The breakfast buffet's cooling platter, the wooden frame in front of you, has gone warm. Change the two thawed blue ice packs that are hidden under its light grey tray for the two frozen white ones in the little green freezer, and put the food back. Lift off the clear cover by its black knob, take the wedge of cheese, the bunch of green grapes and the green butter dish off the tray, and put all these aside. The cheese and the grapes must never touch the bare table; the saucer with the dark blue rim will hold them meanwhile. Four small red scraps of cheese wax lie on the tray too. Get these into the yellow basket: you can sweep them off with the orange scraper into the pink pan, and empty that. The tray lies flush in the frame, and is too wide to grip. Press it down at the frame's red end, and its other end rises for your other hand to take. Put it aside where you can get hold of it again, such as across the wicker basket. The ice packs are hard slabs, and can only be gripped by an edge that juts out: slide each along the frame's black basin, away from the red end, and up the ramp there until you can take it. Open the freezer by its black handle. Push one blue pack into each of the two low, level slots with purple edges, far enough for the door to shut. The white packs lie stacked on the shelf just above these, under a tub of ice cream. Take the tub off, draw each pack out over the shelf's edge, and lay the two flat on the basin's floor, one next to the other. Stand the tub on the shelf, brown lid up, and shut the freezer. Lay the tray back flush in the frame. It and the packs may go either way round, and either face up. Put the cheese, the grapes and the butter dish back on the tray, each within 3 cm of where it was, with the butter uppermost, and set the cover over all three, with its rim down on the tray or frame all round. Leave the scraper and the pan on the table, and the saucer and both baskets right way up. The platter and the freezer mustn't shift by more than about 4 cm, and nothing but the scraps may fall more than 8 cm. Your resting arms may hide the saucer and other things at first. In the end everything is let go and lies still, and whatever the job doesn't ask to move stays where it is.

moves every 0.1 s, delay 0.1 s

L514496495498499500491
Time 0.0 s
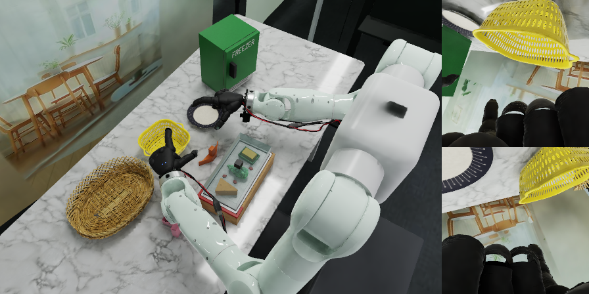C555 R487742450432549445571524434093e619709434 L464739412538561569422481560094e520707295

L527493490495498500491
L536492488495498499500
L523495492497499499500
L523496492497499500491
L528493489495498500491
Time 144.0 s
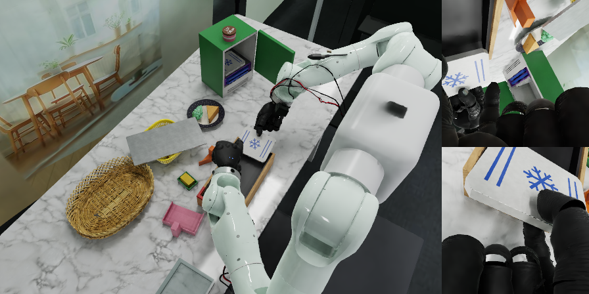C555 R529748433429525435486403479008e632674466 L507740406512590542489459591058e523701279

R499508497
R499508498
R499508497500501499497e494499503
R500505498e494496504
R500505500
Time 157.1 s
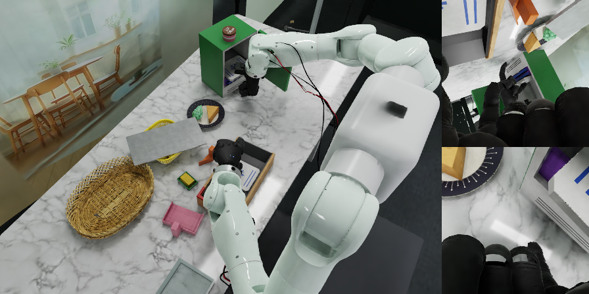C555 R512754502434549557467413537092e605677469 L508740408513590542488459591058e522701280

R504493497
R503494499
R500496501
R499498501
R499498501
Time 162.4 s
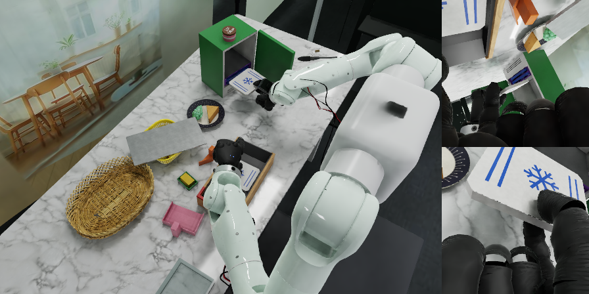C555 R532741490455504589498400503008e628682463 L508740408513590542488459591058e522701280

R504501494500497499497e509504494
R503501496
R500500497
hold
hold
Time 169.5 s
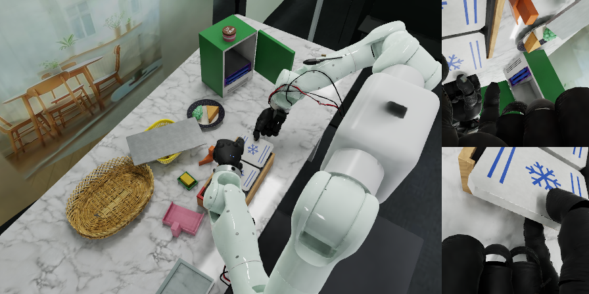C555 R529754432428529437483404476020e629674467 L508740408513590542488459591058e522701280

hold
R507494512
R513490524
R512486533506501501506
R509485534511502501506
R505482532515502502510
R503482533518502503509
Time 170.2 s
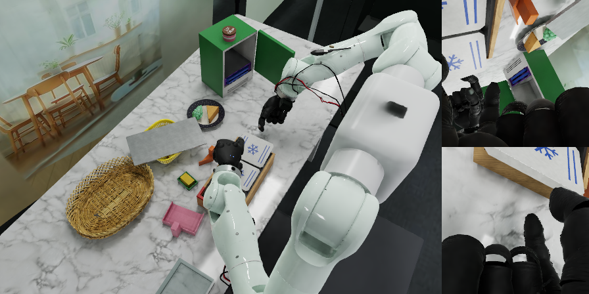C555 R535749445426534442483407467026e634666468 L508740408513590542488459591058e522701280

R500487518511501503505
R500487518510501502508
R501484526515502503508
R500487519511502502505
R498487516510501502509
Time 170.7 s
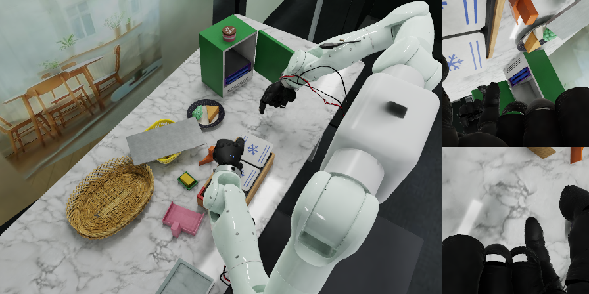C555 R536742458423545454485417446037e638659469 L508740408513590542488459591058e522701280

R497482524514501503508
R497485519510501502500
R496484517511502502508
R494480522516502503508
R492475524518502503511
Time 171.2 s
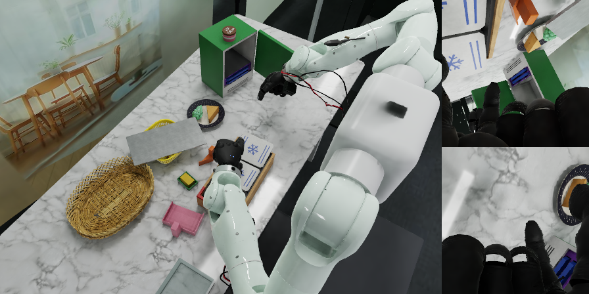C555 R535736469421551467485431430049e639656469 L508740408513590542488459591058e522701280

R491475523517502503508
R488474523518502503511
R487473522518502503508
R490483510510500503500
R492486508507500502508 L508499513499499503500
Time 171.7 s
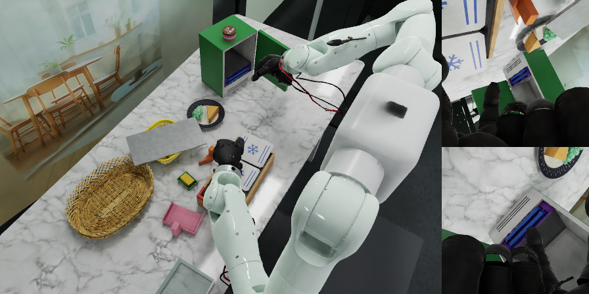C555 R531724481417555487484455412063e638657469 L508740408513590542488459591058e522701281

R492484513510501502508 L516497526499498506500
R490481515512502503500 L522493532500498505500
R491482514512502502508 L521494532499498505500
R491481515512501502508 L521494533499498506500
R490481515511501502500 L521494533500498506500
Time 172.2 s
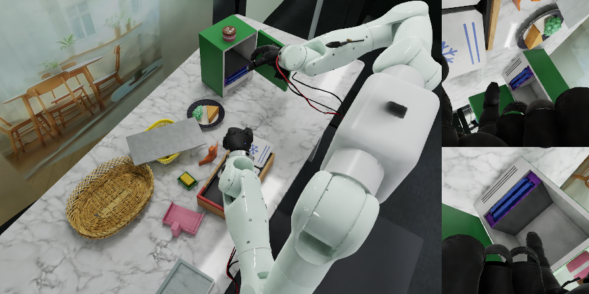C555 R528716488416554500483473405075e636659469 L515740420502592539488462592058e525707290

R491482516511502502508 L521497532500499503500
R491482516512502503507 L520500532
R492483514511501502500 L517501529
R495491508506501501500 L511500519
R495492507505501501508 L509501515
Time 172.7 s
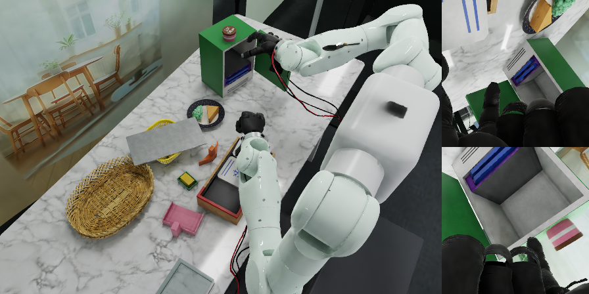C555 R524708496414550512481491402083e633662470 L524739434498592539489461592058e529712304

R495491507506501501508e494498503 L508501515
R495492507505501501500e494497503 L509501515
R496493506504500501500 L507501513
R497494505504500501500 L505501510
R497495503503500501500 L504501508
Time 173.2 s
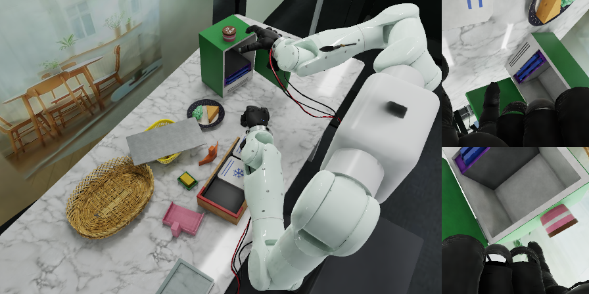C555 R523704499414548518479500402089e631662471 L528740441498592539489461592058e530713310

R497496502503500501500 L504500507
R497496503 L504500507
R497496503502500500500 L503500507
R498496503502501500500 L503500507
R498498501 L502500504
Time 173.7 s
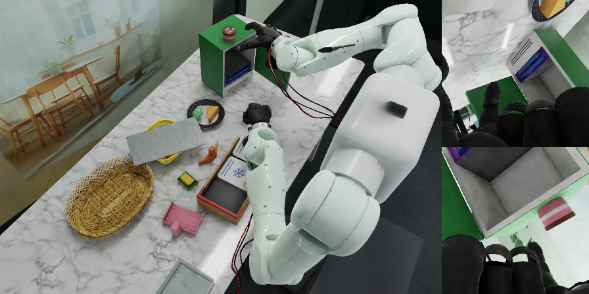C555 R522703501414546521479504402089e630662471 L530740444498592539489461592058e531714313

hold
hold
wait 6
R490500511501499501500 L500511501500501499500
R479501521 L500522502500503497500
R483502519 L499521500499503496500
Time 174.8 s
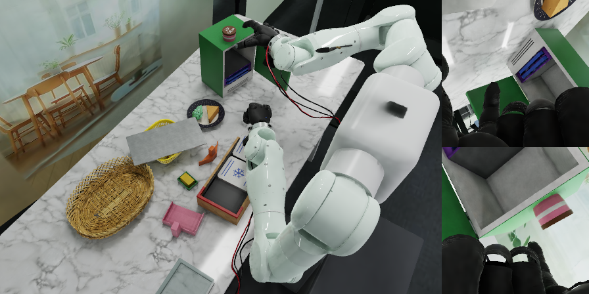C555 R519702504413545521479505402089e628664471 L531743445499592539489461592058e531714314

R484502518 L498512499
R481502521 L498505500
R479502524 L495503493
R480502524 L492501486
R488502514501500500460 L490501481
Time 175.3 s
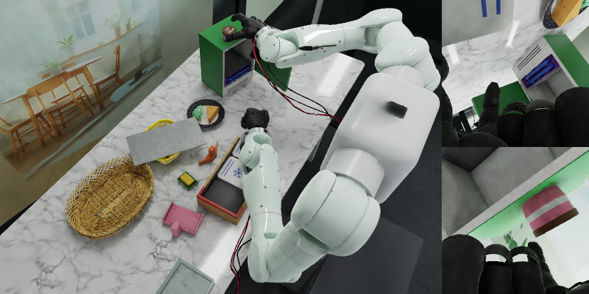C555 R509703515413545521479505402089e620666472 L529748444502592538490462592058e530713313

R497501504501500500460 L491502481
R500502499500500500463 L490502482
R500501499500500500481e499493503 L490502482
R500502499500499500484e499492503 L492504484
R501501500500499499484 L494506487
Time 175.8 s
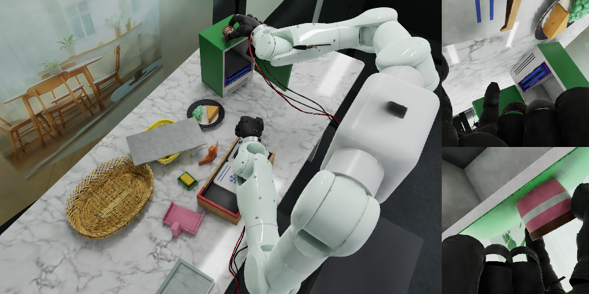C555 R507703517413544521479506402048e617666473 L524748436502592539490462592058e528712306

R501502500500500499484 L495507489
R501502500 L495508489
R506496494 L495508488
R511491488 L495509488
R518492480 L496509489
